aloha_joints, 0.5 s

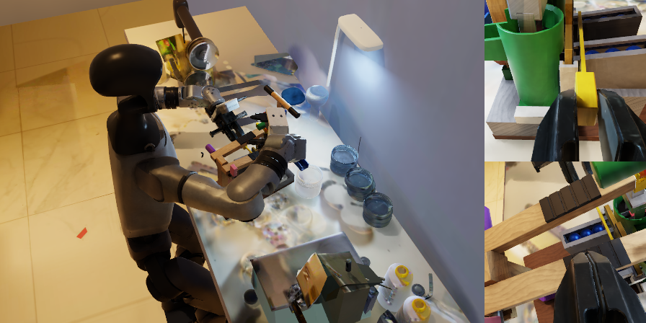R joints -98 -68 74 0 77 42 58, 263 -35 190, -13 74 -66, 97 -6 -26, 0. L joints -16 54 -12 -6 -38 10 -58, 260 84 86, 24 -92 -31, -97 -25 0, 11. Camera -43 -771 1028, 22 63 -75, 94 -33 0
[-0.280, 0.938, -0.214, -0.113, -0.657, 0.168, -1.018, 0.13, -1.704, -1.180, 1.284, 0.005, 1.343, 0.736, 1.015, 0.00]

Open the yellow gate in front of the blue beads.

[-0.257, 0.960, -0.187, -0.087, -0.671, 0.142, -1.054, 0.09, -1.703, -1.180, 1.284, 0.005, 1.343, 0.736, 1.015, 0.00]
